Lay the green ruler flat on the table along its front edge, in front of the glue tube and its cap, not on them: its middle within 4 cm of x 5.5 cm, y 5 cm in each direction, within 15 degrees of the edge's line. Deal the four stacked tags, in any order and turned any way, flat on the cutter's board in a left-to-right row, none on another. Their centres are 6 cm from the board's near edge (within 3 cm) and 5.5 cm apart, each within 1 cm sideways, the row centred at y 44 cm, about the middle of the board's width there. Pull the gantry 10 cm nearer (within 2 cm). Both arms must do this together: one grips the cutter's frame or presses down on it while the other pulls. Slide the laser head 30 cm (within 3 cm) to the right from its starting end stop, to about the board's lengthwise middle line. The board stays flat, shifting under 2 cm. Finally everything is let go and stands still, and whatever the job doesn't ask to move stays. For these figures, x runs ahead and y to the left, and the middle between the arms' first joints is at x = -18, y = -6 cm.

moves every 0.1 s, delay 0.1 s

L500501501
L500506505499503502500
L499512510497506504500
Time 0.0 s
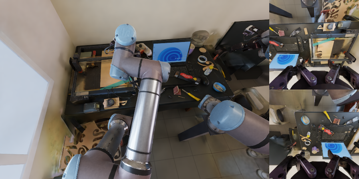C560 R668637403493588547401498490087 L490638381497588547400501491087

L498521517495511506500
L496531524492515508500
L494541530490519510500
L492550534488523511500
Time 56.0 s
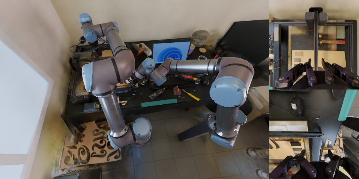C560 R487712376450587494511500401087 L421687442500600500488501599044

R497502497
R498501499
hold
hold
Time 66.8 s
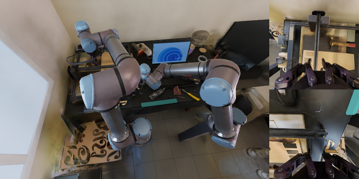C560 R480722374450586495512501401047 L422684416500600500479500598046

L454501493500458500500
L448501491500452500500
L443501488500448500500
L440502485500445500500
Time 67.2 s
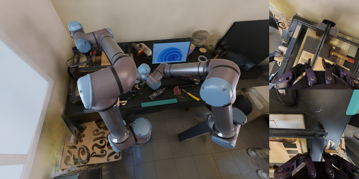C560 R480722374450586495512501401047 L412684415500600500448500586046

L438502483500443499500
L438503481500443499500
L439503479500444499500
L442503479500446500500
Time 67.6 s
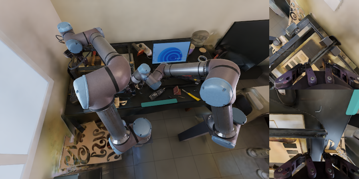C560 R480722374450586495512501401047 L397683412500600500415500553046

L445504478499449500500
L451504479499454500500
L457504480499460500500
L465504483499468500500
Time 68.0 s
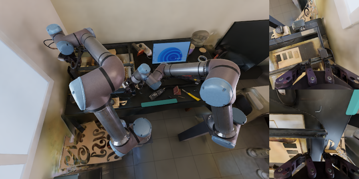C560 R480722374450586495512501401047 L384684407500600500401500513046

L474504487500476500500
L483503491500485500500
L490503495500491500500
L494503497500496500500
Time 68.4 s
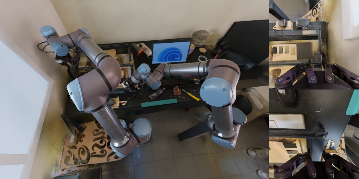C560 R480722374450586495512501401047 L378684404500600500400500491046

L497503498
L498503499
L499502500
L499502500
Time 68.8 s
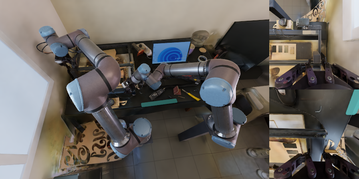C560 R480722374450586495512501401047 L377684403500600500401500488046

hold
hold
hold
hold
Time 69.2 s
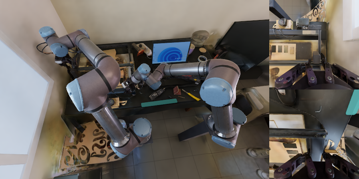C560 R480722374450586495512501401047 L376685403500600500401500488046

hold
L500504500
L499509500
L498515501
L498520500
L498518500
L498519500
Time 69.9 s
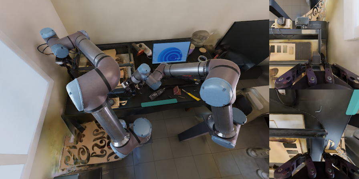C560 R480722374450586495512501401047 L376687403500600500401500488046

L499521499
L499517499
L500515499
L500513499
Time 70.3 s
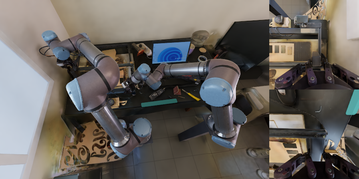C560 R480722374450586495512501401047 L375692403500600500401500488046

L500509499
L500506499
L500504499500499499460
L501503499500499499460
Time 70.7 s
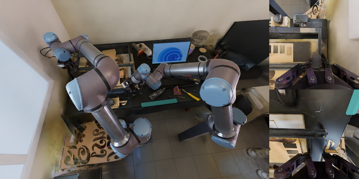C560 R480722374450586495512501401047 L375694403500600500401500488046

L501502499500499499460
hold
L500501499499500500463
L500501499499500500463
